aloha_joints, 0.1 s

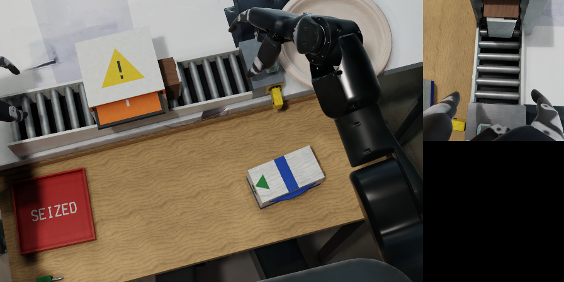R joints -68 -10 -1 49 -55 16 52, 601 -53 114, -12 56 -82, 99 14 -4, 76, tips -20 65 178, -19 157 186, -23 86 125, -40 84 125, -57 84 117. L joints -54 37 -6 23 41 8 -59, 572 305 150, 6 -55 -84, 100 8 2, 65, tips 21 82 170, 21 166 174, 26 105 118, 46 107 114, 62 108 107. Camera 123 74 1121, 31 -5 -95, -17 -99 0
[-0.948, 0.644, -0.096, 0.401, 0.708, 0.136, -1.033, 0.70, 0.021, 0.082, 0.170, 0.021, 0.166, 0.174, 0.026, 0.105, 0.118, 0.046, 0.107, 0.114, 0.062, 0.108, 0.107, -1.180, -0.178, -0.026, 0.862, -0.954, 0.288, 0.906, 0.85, -0.020, 0.065, 0.178, -0.019, 0.157, 0.186, -0.023, 0.086, 0.125, -0.040, 0.084, 0.125, -0.057, 0.084, 0.117]

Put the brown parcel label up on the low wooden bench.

[-0.856, 0.666, -0.050, 0.254, 0.661, 0.201, -1.101, 0.83, 0.021, 0.080, 0.170, 0.021, 0.168, 0.174, 0.026, 0.105, 0.118, 0.046, 0.107, 0.114, 0.062, 0.108, 0.107, -1.180, -0.178, -0.026, 0.862, -0.954, 0.288, 0.906, 0.81, -0.020, 0.065, 0.178, -0.019, 0.158, 0.185, -0.023, 0.086, 0.125, -0.040, 0.084, 0.125, -0.057, 0.084, 0.117]
